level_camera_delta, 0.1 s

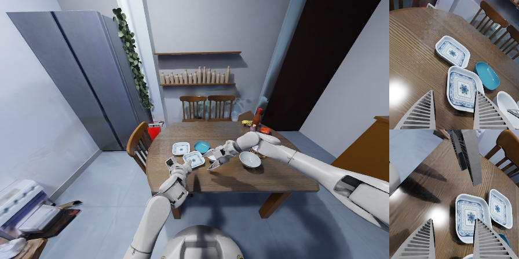R 69 585 478, -62 76 21, -36 -51 78, 75. L -73 586 465, 2 60 80, 78 -51 36, 75. Base. Camera 689, -1 56 83, 100 2 0

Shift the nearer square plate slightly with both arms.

R495502503501500500458 L497501509501500500458 B500500500
